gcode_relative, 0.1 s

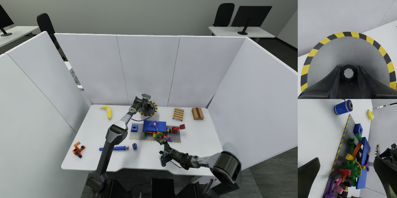R 241 -35 107, 58 64 -51, 47 25 85, 98. L 570 70 131, 52 -21 -83, -38 -93 0, 31. Camera -95 19 944, 68 4 -73, 5 -100 0

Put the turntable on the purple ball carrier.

T1 G91 G1 X0.0 Y0.0 Z0.0 A0.0 B0.0 C0.0 S98.4
T2 G91 G1 X-10.8 Y-5.1 Z5.7 A-0.3 B-0.1 C-1.1 S17.3
